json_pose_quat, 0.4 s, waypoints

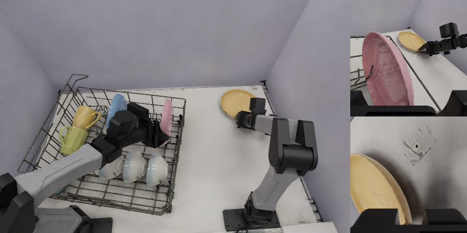R 439 -347 23, 58 -13 -81, -77 26 -59, 6. L 278 4 166, 49 -77 -39, -68 -63 38, 44. Camera -105 -21 844, 57 -3 -82, -6 -100 0
{"right": {"position": [0.439, -0.347, 0.023], "rotation": [0.205, -0.561, 0.767, -0.234], "gripper": 0.006}, "left": {"position": [0.278, 0.004, 0.166], "rotation": [0.360, 0.800, -0.238, 0.416], "gripper": 0.044}}

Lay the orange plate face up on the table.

{"right": {"position": [0.442, -0.347, 0.026], "rotation": [0.208, -0.559, 0.765, -0.242], "gripper": 0.000}, "left": {"position": [0.289, -0.007, 0.177], "rotation": [0.362, 0.791, -0.231, 0.436], "gripper": 0.043}}
